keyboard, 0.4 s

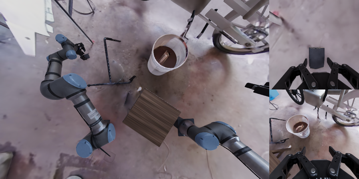R 561 334 39, -1 89 46, 100 0 3, 88. L -598 925 448, 1 100 0, 43 -1 -90, 78. Camera 941, 2 100 4, 100 -2 0

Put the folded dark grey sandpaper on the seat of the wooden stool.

L> f4 x1
